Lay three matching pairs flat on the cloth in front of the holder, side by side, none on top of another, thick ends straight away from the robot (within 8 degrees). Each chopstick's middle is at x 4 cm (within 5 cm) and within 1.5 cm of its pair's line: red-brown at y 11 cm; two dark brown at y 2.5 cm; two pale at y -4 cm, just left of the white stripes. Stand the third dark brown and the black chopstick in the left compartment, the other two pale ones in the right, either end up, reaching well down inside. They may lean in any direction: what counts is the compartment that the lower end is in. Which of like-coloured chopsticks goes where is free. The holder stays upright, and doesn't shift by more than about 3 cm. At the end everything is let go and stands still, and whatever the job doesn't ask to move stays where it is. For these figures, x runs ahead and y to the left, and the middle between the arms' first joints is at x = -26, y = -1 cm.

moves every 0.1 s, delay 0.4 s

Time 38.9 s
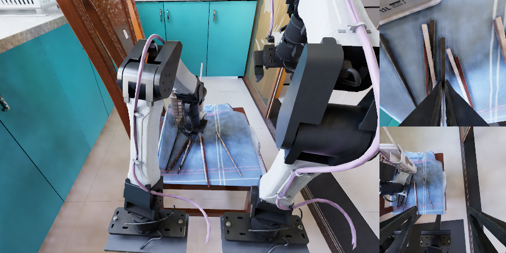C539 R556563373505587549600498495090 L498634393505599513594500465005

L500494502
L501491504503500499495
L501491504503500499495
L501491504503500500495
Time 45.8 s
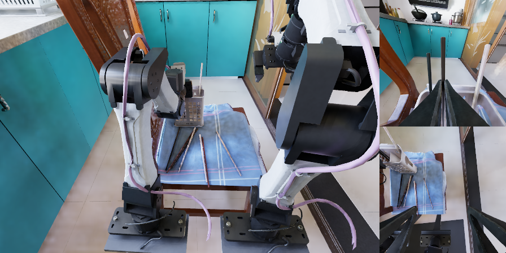C539 R556563373505587549600498495090 L487591436507509599600497494005

hold
hold
hold
hold
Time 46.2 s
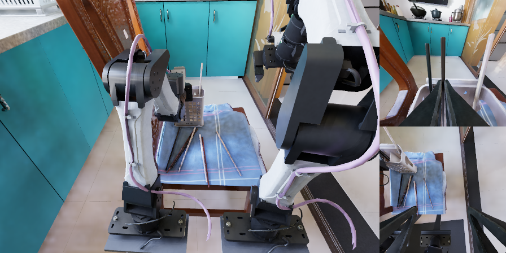C539 R556563373505587549600498495090 L487594436507511599600498493005

hold
hold
L500500500500500500514
L500500500500500500512
L500500500500500500509
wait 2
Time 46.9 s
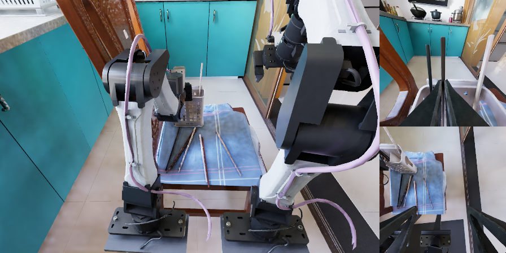C539 R556563373505587549600498495090 L487594436507510599600498493005

hold
L499497486496500501500
L498494472492500502500
L498488449485501504500
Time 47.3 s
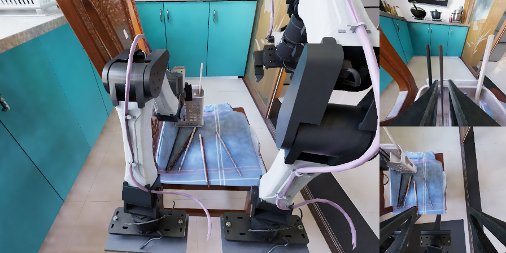C539 R556563373505587549600498495090 L487594436507510599600498493016

L499480435481501504500
L503493429473504506500
L508515428465506507500
L509541431457508509500
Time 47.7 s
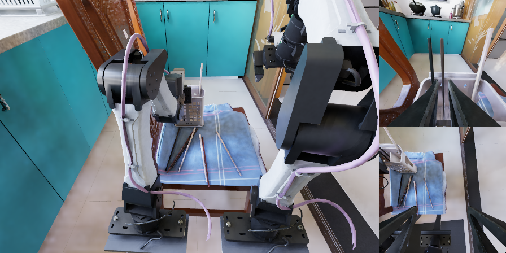C539 R556563373505587549600498495090 L486594431507516598600499493016

L509553431453509509500
L509549434454509509500
L509543435456509508500
L508544442457508507500
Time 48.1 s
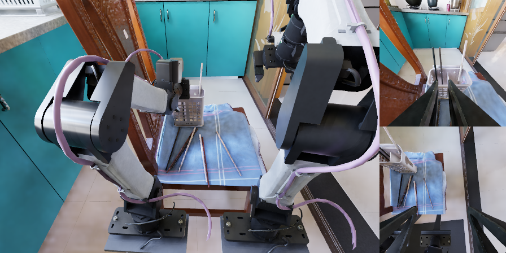C539 R556563373505587549600498495090 L486584411510531595599501489016

L506547447458506507500
L504555457458504507500
L503561464458503508500
L501559474462501508500
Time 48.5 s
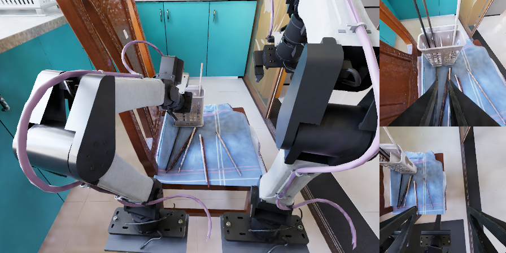C539 R556563373505587549600498495090 L489596394513567573598504479016

L501553481466500507500
L501540487474500506500
L501529490480500505500
L501513492487500503500
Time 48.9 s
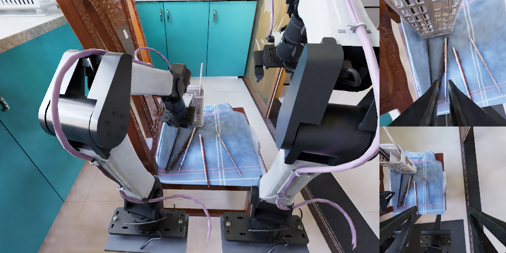C539 R556563373505587549600498495090 L490614384509591539596502473016

L500503493492499502500
L500498493495499501500
L500498493496500501500
L500498492496500501500
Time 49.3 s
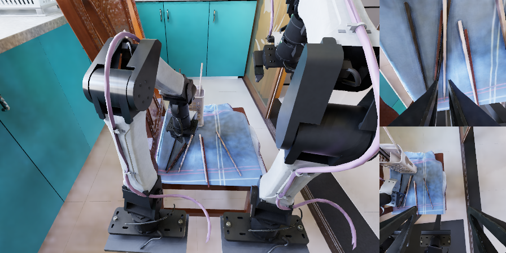C539 R556563373505587549600498495090 L490629382504599514596500472016

L500498493496500501500
L500498494497500501500
L500499496
L500500497
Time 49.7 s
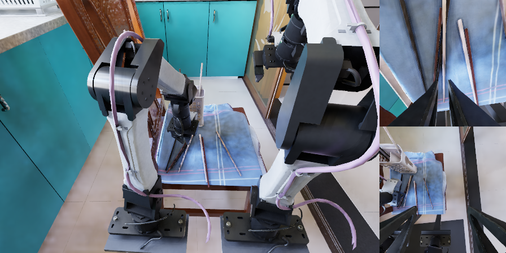C539 R556563373505587549600498495090 L490630382504599513596500472016

hold
hold
hold
hold
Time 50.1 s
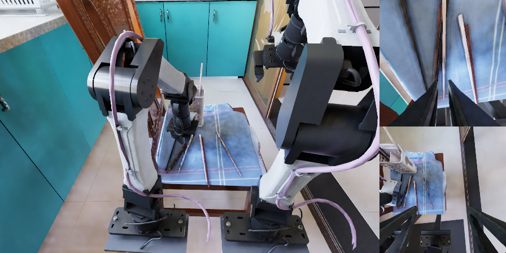C539 R556563373505587549600498495090 L490629381503599510596500472016

L503507501
L506515502500501500500
L505517501
L503518500
L501512499
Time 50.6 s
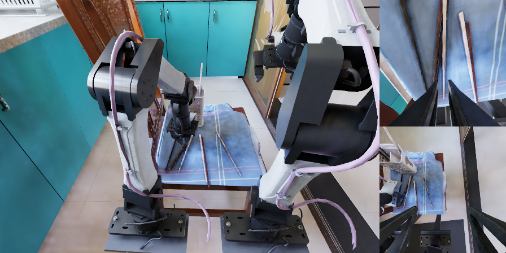C539 R556563373505587549600498495090 L490629380503600509596500473016

L500509498
L500507497
L499507496
L499507495
